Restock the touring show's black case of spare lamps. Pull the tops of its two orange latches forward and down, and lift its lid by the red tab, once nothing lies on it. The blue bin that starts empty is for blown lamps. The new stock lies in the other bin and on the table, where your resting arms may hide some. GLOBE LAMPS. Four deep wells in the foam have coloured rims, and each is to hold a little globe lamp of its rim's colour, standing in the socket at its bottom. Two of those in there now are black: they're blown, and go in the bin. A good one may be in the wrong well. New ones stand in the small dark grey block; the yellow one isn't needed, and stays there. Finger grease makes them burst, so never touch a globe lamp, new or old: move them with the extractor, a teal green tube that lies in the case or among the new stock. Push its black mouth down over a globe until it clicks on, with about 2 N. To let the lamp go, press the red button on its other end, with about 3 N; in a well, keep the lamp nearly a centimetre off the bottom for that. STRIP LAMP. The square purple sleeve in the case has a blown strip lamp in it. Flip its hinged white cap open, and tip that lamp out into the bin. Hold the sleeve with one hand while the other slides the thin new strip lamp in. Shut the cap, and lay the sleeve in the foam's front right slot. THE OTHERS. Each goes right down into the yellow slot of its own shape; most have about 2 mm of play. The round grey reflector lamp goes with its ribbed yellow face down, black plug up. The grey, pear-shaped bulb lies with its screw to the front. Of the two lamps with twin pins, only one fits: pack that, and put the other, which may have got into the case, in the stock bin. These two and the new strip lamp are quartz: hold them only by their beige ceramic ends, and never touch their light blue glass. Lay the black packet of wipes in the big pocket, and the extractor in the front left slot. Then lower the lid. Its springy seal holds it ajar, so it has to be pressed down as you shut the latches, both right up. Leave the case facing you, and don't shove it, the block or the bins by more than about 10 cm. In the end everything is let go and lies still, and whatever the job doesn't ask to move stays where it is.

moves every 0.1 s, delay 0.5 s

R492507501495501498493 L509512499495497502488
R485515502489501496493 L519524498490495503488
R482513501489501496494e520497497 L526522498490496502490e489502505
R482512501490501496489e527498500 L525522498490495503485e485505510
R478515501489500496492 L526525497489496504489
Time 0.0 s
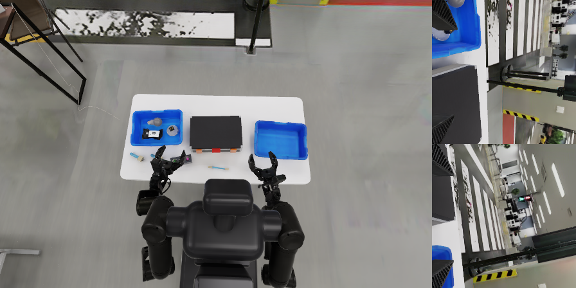C571 R549775337481502598596523519105e553753192 L439773343529530591596491473105e433755201

R480513502489500496494 L526522498490496503491
R481510503490501496490e517507511 L525521499490495502485
R481512503489502496492e520510516 L526523499489495503488e507516525
R479512502490500496493 L526522499490495503491e504515526
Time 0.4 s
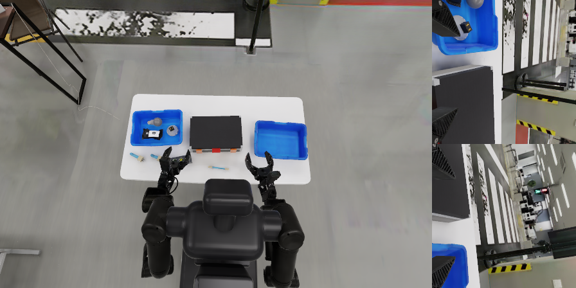C571 R545781337484516597597520513097e556752192 L445782342520543588598492482092e432756203

R479510503490500496489 L525523499490496503486
R480513504489501496492e504516526 L526526498489495503488
R481509505490501497494e506517529 L524524499490495503491
R481511504489500495490 L516513500495498501500
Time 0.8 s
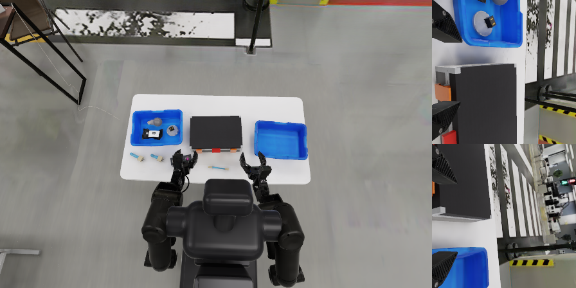C571 R538789337487534593599515508088e561754194 L453793340511558581599495490077e435761209

R480512504489501496492 L505503502
R480509505491501497494e489515530 Le486501505
R489505503495500498500e504509521 Le483502506
R493504504496500498492 L497501501
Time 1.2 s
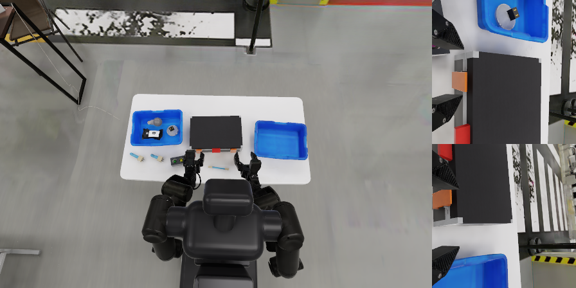C571 R530795338491550586599510504077e562759203 L462803339501570571600500499062e440766219

R493508502495501498492
R490506502495500499493e499506518
R493506501496500498500e506505517 Le481500506
R497504503497500497500 Le477500507
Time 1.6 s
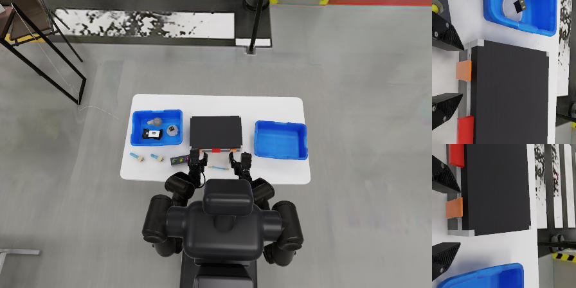C571 R523800338495562578600505502069e559765213 L466805339501572569600500500060e440768223

R493505501497500499500 L497500501
R493504502497501499500
R494505501496501499500e504503516
R496502501e509502513 Le482499507
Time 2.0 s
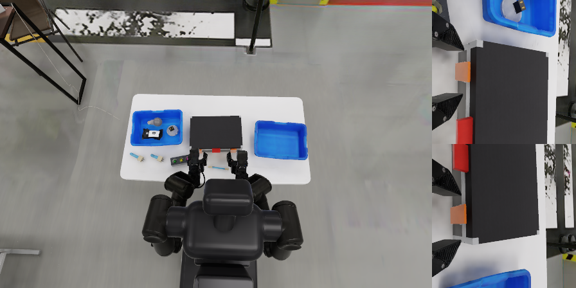C571 R520803338497568574600503501061e557768219 L466805339501572569600499500060e438768224

R503501503 Le482499507
hold
hold
hold
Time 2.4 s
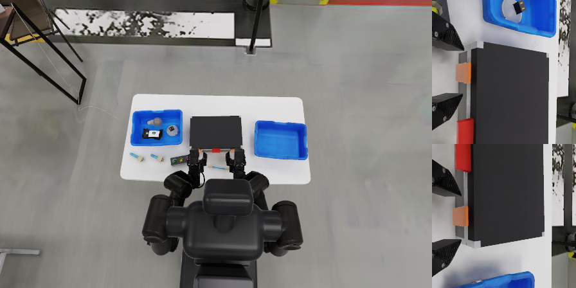C571 R518805338499571570600501500061e556769224 L465805339500572569600500499060e433768225

hold
hold
hold
hold
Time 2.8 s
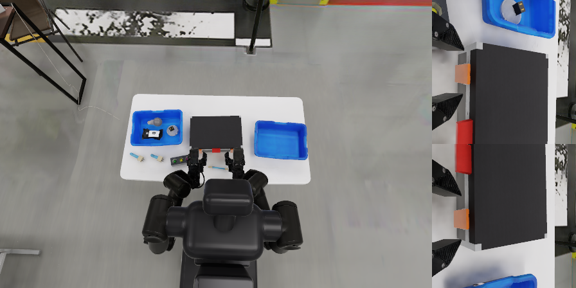C571 R517805339500572569600501500061e558769226 L465805339500572570600500500060e430768226

hold
hold
R500508507500499499500 L500508507500499500495
R500516513500498499500 L500515513500499499495
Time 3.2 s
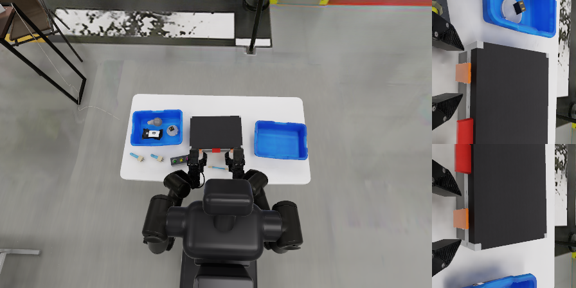C571 R518805339500572569600500500061e558769227 L465805339500572569600500500060e429768226

R500517512500499500492e518501515 L500516513499499500493
R500513508500500500492e519500513 L499511510499500500495e486501514
R501508505500499499490 L501506507500500500493e482499512
R498505503500499500493 L498505504500500501494
R498502501500500500474 L502503501500500500474
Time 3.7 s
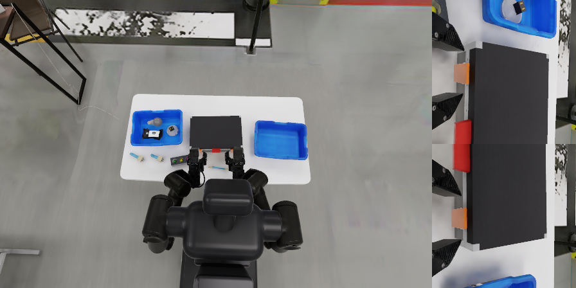C571 R518807341500572569600500500061e559770228 L465807341500572570600500501058e428768227

R499501500500500500476e505500503 L500500501500500500476
R499500500500500500483e505500503 L500500500500500500483
R499500500500500500494 L498500500500500500493
R499500500500500500493 L498500500500500500493
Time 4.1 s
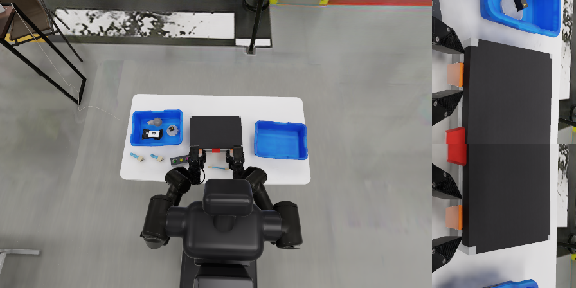C571 R518812344499572570600500501052e564770232 L465811345499572569600500501051e425768232

R499500500500500500493 L499500500500500500493
R499501497507500500490 L499501497508500500490
R499502494515500500490 L499502494516500500490
R500504489518500500490 L501504489518500501490
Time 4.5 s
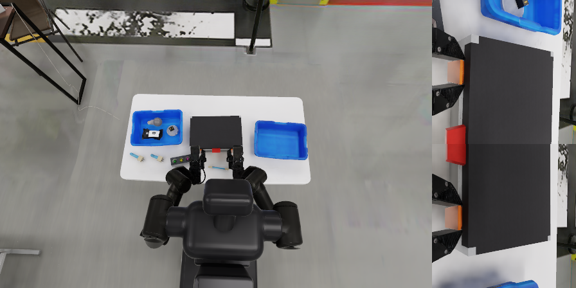C571 R518812344499572570600500501034e566769233 L465812345500572569600500501034e424768232

R501504489517500500490 L501504489517500501490e482485477
R501505489517500500490 L501505490517501500490e489489482
R501505490518500500490 L501505490517501500490
R501506491518500500490 L501506491517500500490
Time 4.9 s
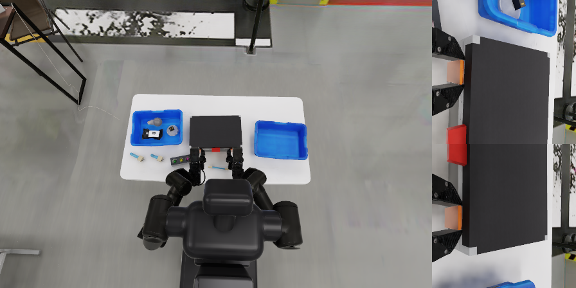C571 R517812345499566575600500501034e568769230 L465812345500567575600499501034e421767229

R502506492517500500490 L501506492518500500490
R502507493517500500490 L501507493518500500490
R502507493518500500490 L501507493517500500490
R502505496510501500521 L501505497510500500521
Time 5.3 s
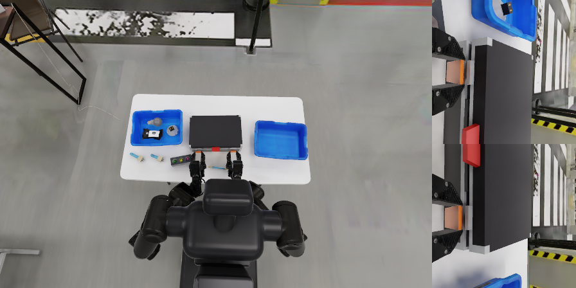C571 R517813341499544590600500501034e574765221 L465812342499545589600500501034e415761220

R502503499502501500521 L501503500503500500521
R501501501500501500518 L501501501500500500517
R500500501500500500507 L502500500500500500507
hold
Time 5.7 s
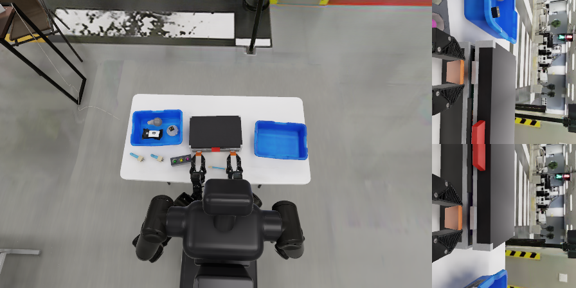C571 R517815338498519598600500502034e571765220 L465814339499520598600500501034e419762218

hold
hold
hold
R495477494500500500496 L497480496498501500500
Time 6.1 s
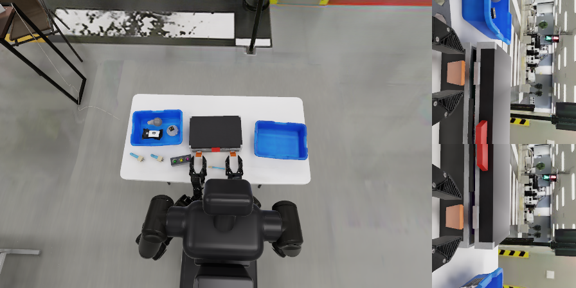C571 R518816338499514599600499501053e569766221 L465815338499514599600500501052e421764220

R490455487499500500500 L493459492496501500500
R472451489498500502477 L483449500491503501500
R459461495496500502479 L477453509486506502500
R458485498496500502465 L477459514488506501500
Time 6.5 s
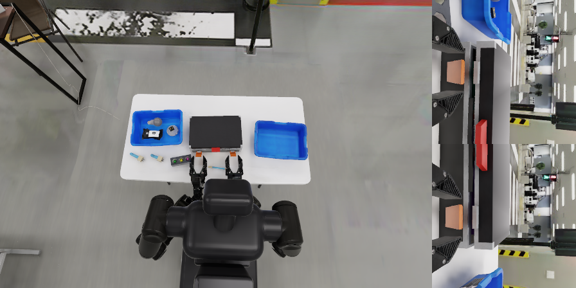C571 R518816338499514599600500501053e569766220 L465815338499514599600500501054e420763219

R464506498497500501475e480508512 L482469513490505501500
R468521499496500499483e482509517 L483479511490505502500
R474526500497499500483 L482481511491505502500
R480531500498500500488 L482484511492504502500
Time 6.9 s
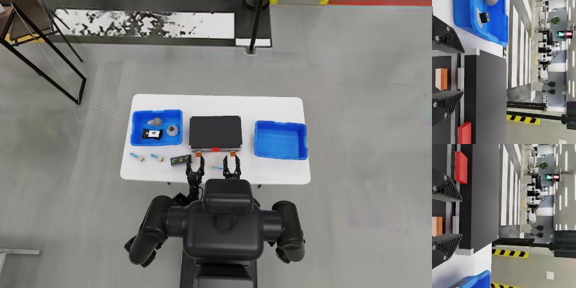C571 R511802335499517598600499501041e571764216 L461803338502526596600502498054e410756215

R485537499498500499494 L482486512492504502500
R488525499e494505519 L488488510495503501500
R495512499e505504517 L483488513492504502500
R498501501 L478491514486506502500
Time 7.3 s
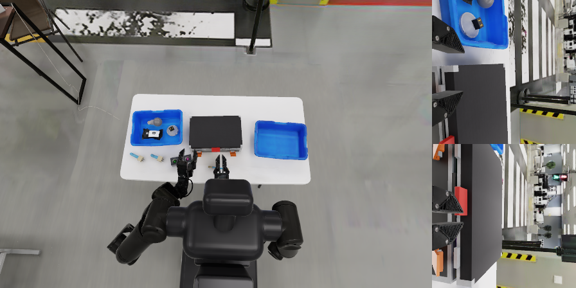C571 R497804334499522598600500501010e563767219 L453793342508543590599502490054e397750218

L480484516494503503500
L480489515495502503500
Re507501511 L484498509490504502500
Re509501513 L478493516492503502500
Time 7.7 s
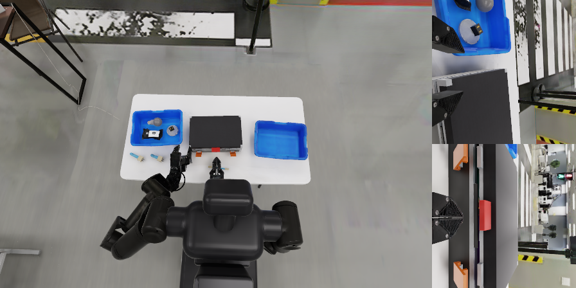C571 R492815334499524597600500501000e557769224 L447790345512554583599502484054e391747224

R498499501 L487494511496502501500
L489497507496502501500e497498516
L492500504495502501500e497497517
Re507501511 L490498508496501501500
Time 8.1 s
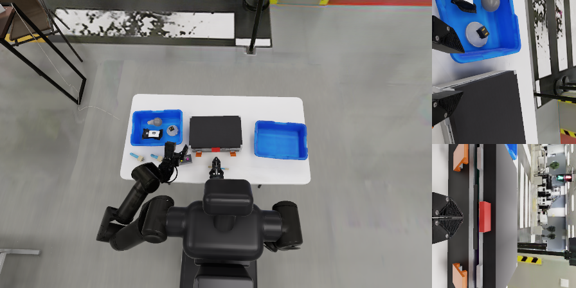C571 R492815334499524597600500501000e559769227 L441788348516567573597501478054e386746235

Re508501512 L492499506496502501500
L492500505496502501500
L493499504496502501500
L494500504496501501500
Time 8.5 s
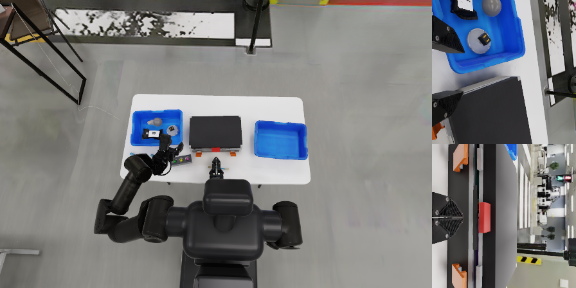C571 R491815334499524597600500502000e560770229 L436787351517573566597500474054e383744244

L495499504
Re506500509 L497500502
Re505500508 Le496494502
Le496495502
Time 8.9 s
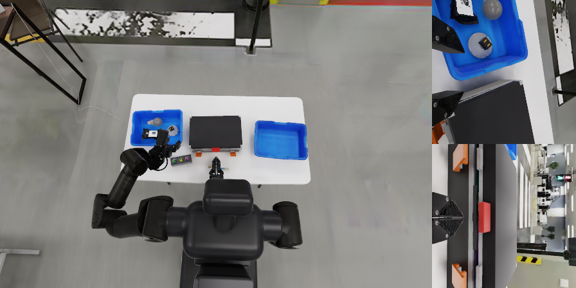C571 R491815334499524597600500501000e562770232 L432787353518577561596500472054e381741249

L500501498
L501501498
hold
hold
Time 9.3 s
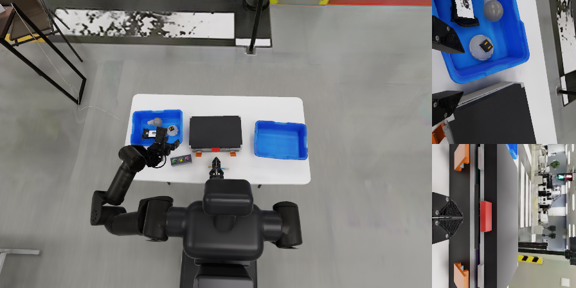C571 R492815334499524597600500501000e563770233 L431787355518578559596500472054e380740252

hold
hold
hold
hold
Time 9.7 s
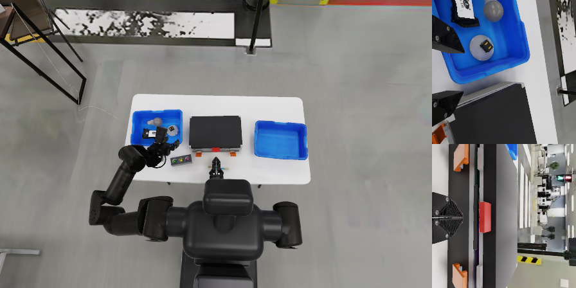C571 R491815334499524597600500501000e563770234 L431787354518579559596500471054e379739252

R499500514499500500500
R498500528
R499485527499500500500
R499475516
R499459512499500501500
R500450514498500501500
R500441521498501502500e509499517
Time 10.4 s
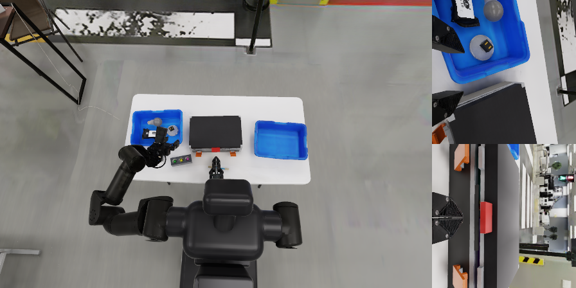C571 R491816337499525597600500502000e563770235 L431787354518579559596500471054e379739252

R499441525497501502500e503499524
R499442532498500501500
R500444536498500501500
R501448540498500501500
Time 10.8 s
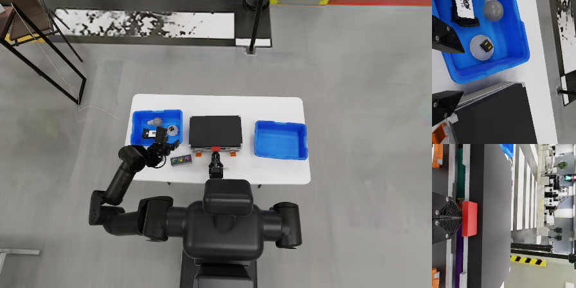C571 R491807343499529596600498502000e564770239 L431787354518579559596500471054e379739252

R501450543498501502500
R501455547497501501500
R502459549497501501500e485485553
R503468545e494482551
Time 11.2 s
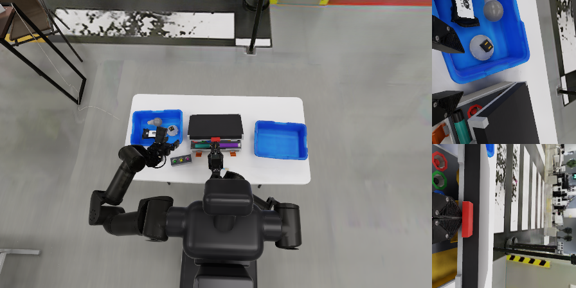C571 R490787352499536593600499502000e565770248 L431787354518579559596500471054e379739252

R504475541499501500500
R501482536497501500500
R502487523
R501490524e506483527
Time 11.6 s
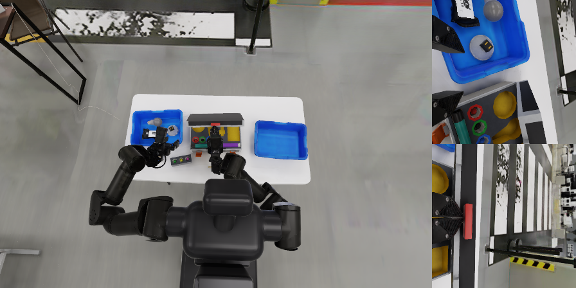C571 R489771368498542591600500503000e557768263 L431787354518579559596500471054e379739252

R500493530498500500500e508478533
R504489539498500498500
R501492538497500499500
R500494538
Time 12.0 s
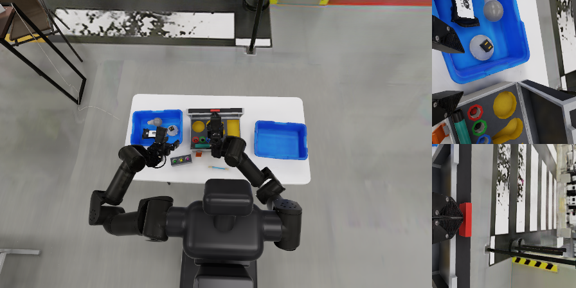C571 R490763383498544590600500502000e554761279 L431787354518579559596500471054e379739252

R500497523e505480521
R501499520498501500500e508479520
R502501525
R501499519
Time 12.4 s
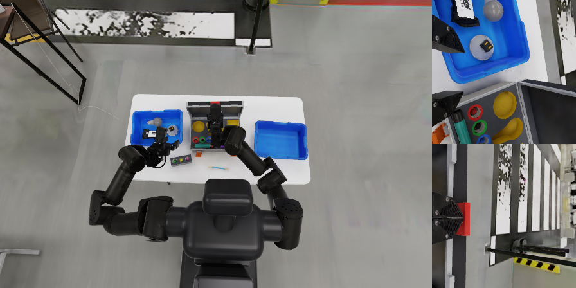C571 R490760395498547588600499502000e554754289 L431787354518579559596500471054e379739252

R500500506
R501500485499499500500
R503499470
R505499467e522508491
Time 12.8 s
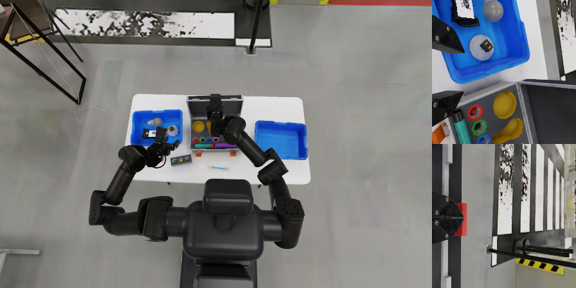C571 R490759405499550587600500502000e554746297 L431787354518579559596500471054e379739252

R512504472498499501500e529505492
R521508476497498500500
R525510476497498500500
R517507484
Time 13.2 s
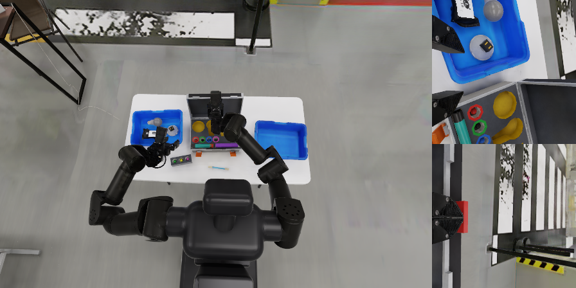C571 R491759405499550586600499501000e555745299 L431787354518579559596500471054e379739252

R517507484498498500500
R521509481497497500500
R529512480496498499500
R518508485
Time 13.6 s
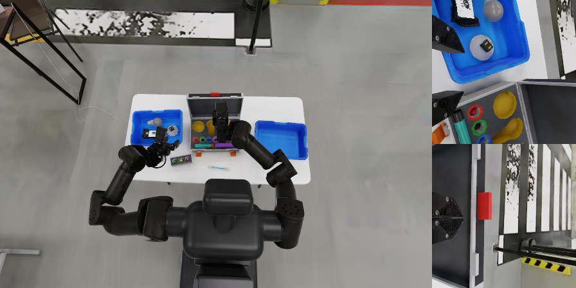C571 R497761394498553584600500503000e565748294 L431787354518579559596500471054e379739252

R519508485498499500500
R523510481497498501500
R529513479496498500500
R519508485
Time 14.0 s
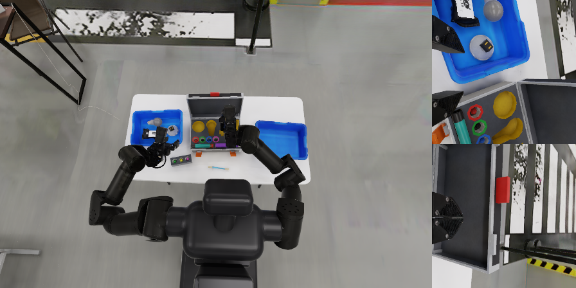C571 R506765387496557582600499506000e575750289 L431787354518579559596500471054e379739252

R518508485498499500500
R522510481497498500500
R529512479496498499500
R518508485497498500500
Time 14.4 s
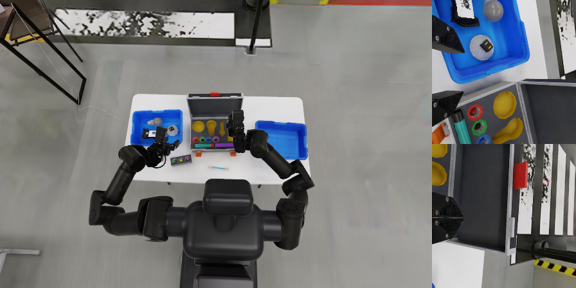C571 R515769380494560579600499508000e584750283 L431787354518579559596500471054e379739252

R518508485498499500500
R522510481497498500500
R528512478496498500500
R520507485
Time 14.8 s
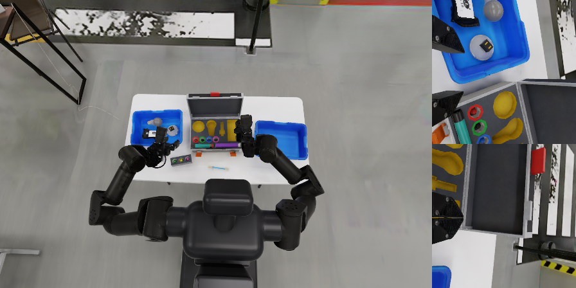C571 R525773373493564577600499510000e593749276 L431787354518579559596500471054e379739252

R519508484498499500500
R522511481497498500500
R527512480496498499500
R519508485497499499500
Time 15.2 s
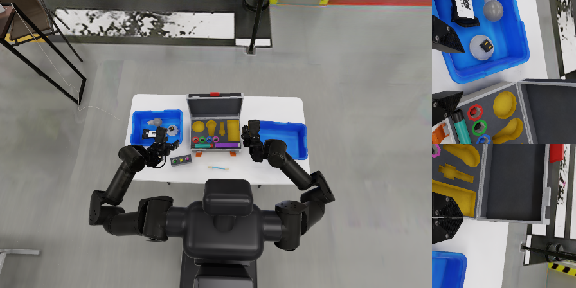C571 R534777367491567574599499512000e602746268 L431787354518579559596500471054e379739252

R515507487498499500500e510491484
R513507487
R515506488498499500500
R511505490
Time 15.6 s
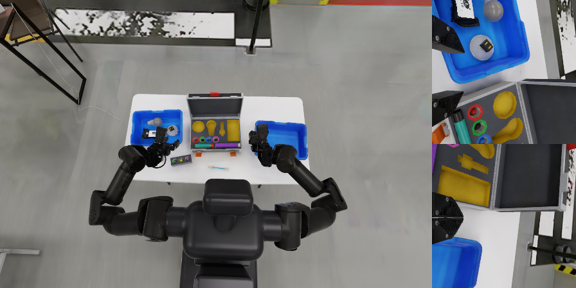C571 R543781360490570571599500515000e610740260 L431787354518579559596500471054e379739252

R508503493499499500500
R506504494
R505502495499499500500
R505502495
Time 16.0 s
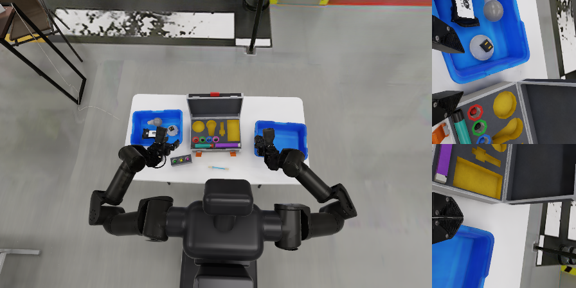C571 R550784355489572568599500516000e616735253 L431787354518579559596500471054e379739252

R505502495
R505503495499500500500
R503502496
hold
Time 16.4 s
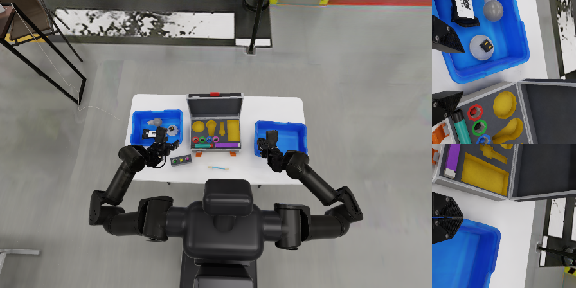C571 R553786352488573567599500517000e618731250 L431787354518579559596500471054e379739252

hold
hold
hold
L507503500496507504500
